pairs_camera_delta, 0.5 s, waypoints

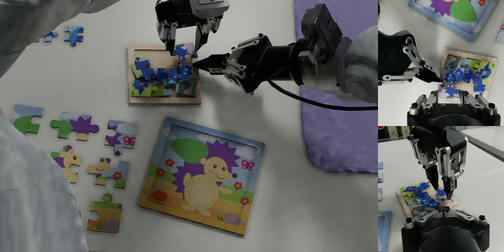R 13 -93 1048, -81 -4 59, 41 -75 52, 0. L -8 -116 1036, -8 42 90, -96 19 -18, 38. Camera 851, 11 -52 -85

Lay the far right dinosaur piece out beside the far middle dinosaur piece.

R: position x=+2 y=+1 z=+2 rotation rx=-0.3 ry=+0.3 rz=-0.1 | L: position x=-78 y=-28 z=+1 rotation rx=+2.6 ry=-1.4 rz=+2.2 grip=-7
